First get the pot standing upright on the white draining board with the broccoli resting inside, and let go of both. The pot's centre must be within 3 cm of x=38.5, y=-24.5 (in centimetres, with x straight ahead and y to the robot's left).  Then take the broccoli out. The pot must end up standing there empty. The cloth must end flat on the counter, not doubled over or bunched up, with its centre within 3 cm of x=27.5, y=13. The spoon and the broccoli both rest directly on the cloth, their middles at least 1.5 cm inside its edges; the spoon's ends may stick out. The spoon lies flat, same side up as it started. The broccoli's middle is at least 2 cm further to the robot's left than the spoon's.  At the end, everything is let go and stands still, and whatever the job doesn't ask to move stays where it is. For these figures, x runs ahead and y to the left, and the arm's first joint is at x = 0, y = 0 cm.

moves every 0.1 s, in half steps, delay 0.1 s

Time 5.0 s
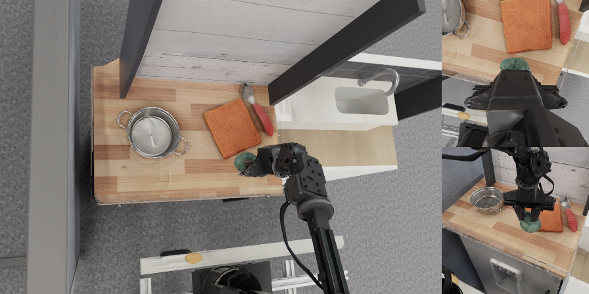C567 R571652276494598517405500468016

R503494499
R503494499
R502496501
hold
hold
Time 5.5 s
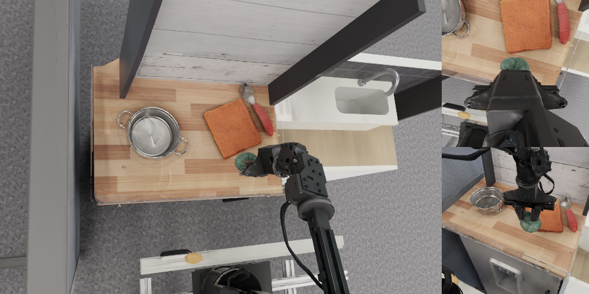C567 R571652276494598517405500468016

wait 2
R474502507
R449504517500496500490
R410504527502486501490
R390504533500484500490
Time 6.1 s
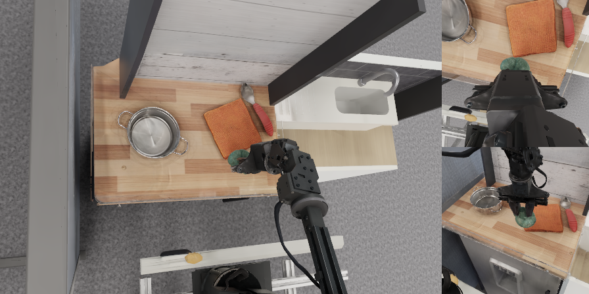C567 R565651277494598517405500469016

R378506533500480500490
R375508530498478499490
R378510530500480500490
R379510531500482500490
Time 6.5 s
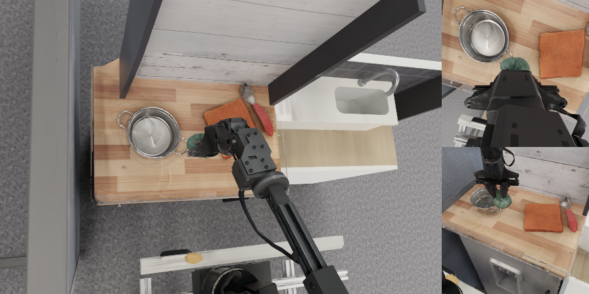C567 R544651284493598516408500461016

R398522524500486500490
R414534522502488501490
R450554508498492499490
R477568499
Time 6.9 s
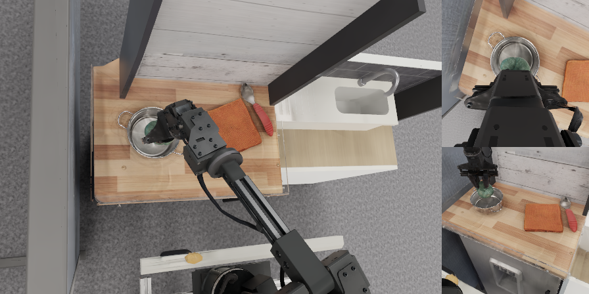C567 R525655289492598516412500453016

R496558495
R500544493
R499526494
R499516497
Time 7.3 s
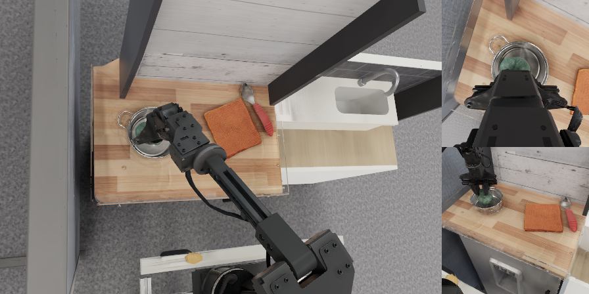C567 R524662290492598516412500453016

R498508499
R499510497
R499508497
R498508499
R498506499
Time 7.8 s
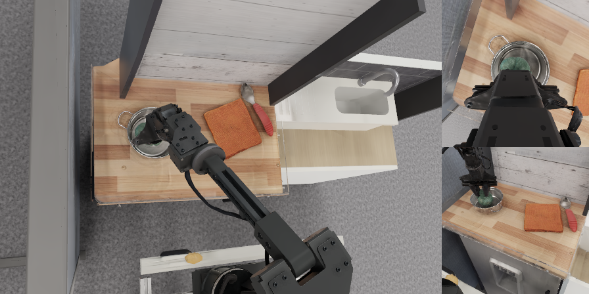C567 R524663290492598516412500453016

R499504497
hold
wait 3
R499488502500500500514
R496476507502500501514
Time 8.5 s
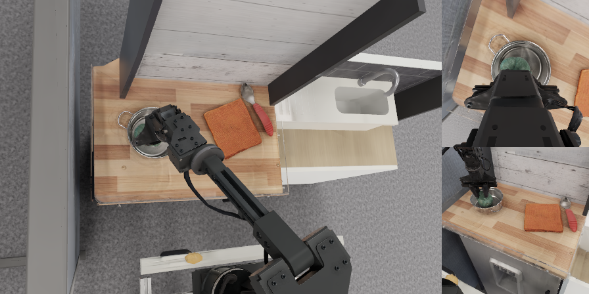C567 R524663289492598516412500453017

R500464507501502503511
R505458503496502502500
R517460514490500508500
R531470522483498511500
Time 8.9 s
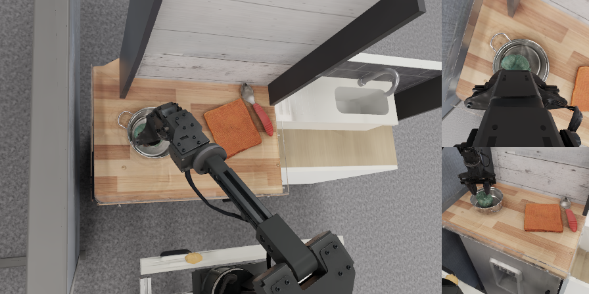C567 R524660289491599513412498452028

R557486537477498514500
R570494546473498516500
R565512543474502514500
R555524536476502511500
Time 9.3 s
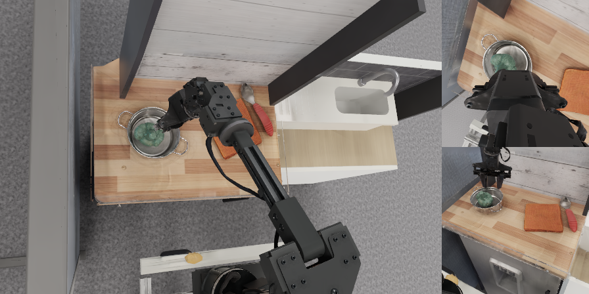C567 R534657296480598496415481451028

R530532520483500508500
R512536510490500508500
R502520504497500505500
R502504504
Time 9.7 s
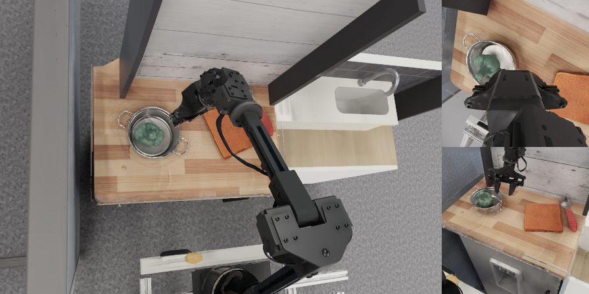C567 R537663298477596486416473453028

R504498505
R504498505
R504498505
R502498504
R502496504
R502498504
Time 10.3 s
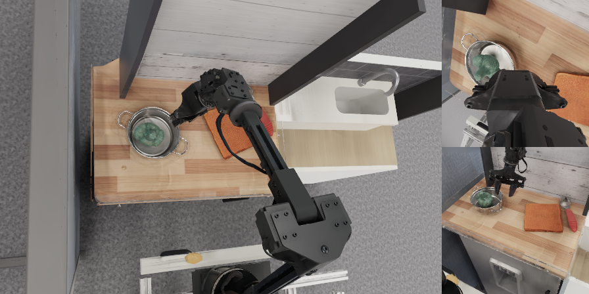C567 R538663298476596487416473453028

hold
hold
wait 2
R493516493498498499500
R487532484496496499500
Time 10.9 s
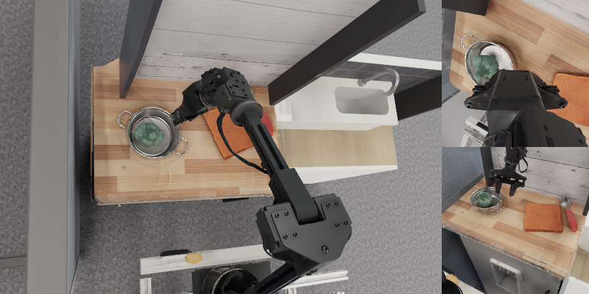C567 R538663299476596488416473453028

R487536487
R489532488
R490524489
R492518490
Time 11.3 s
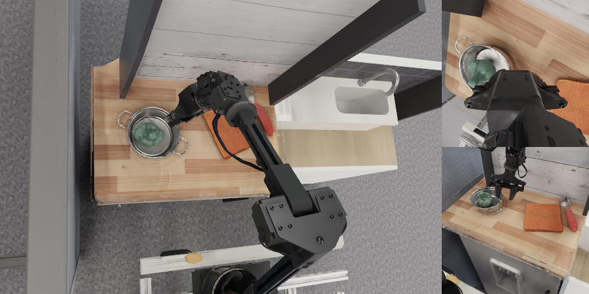C567 R537667299476596488416473453028

R495510492
R495506492
R497504493
R496504495
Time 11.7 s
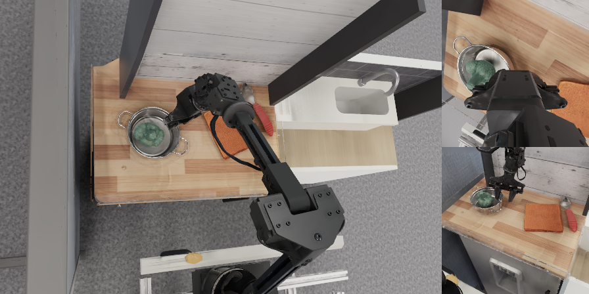C567 R536669298476596487416473453028

R496504495
R497504493
R498504496
R498502496
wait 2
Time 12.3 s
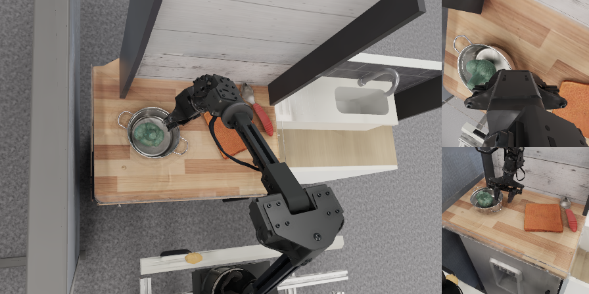C567 R536669298476596487416472453028

hold
hold
R500500500500502500472
R500500500500500500472
R502500501500500500485
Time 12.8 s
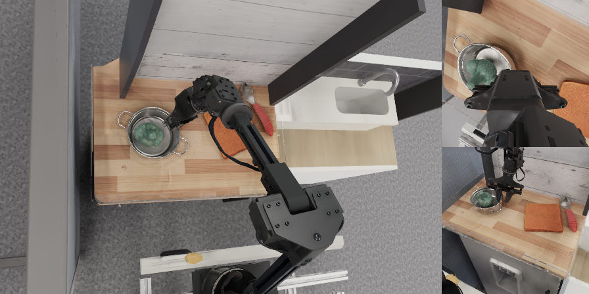C567 R536669297476596487416472453010

R500500500
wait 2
R503486499
R505476496499502497496
R503458499502500497496
R501444503503500499496
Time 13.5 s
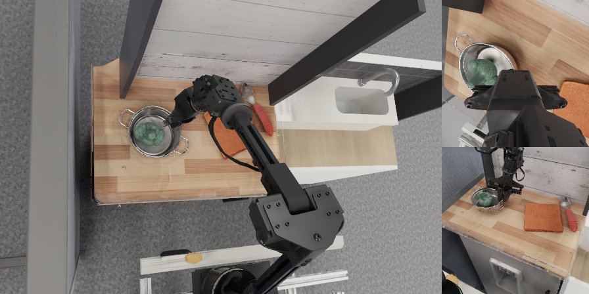C567 R536667297476596486416472453005

R501434503
R501432496
R500454500
R501476503
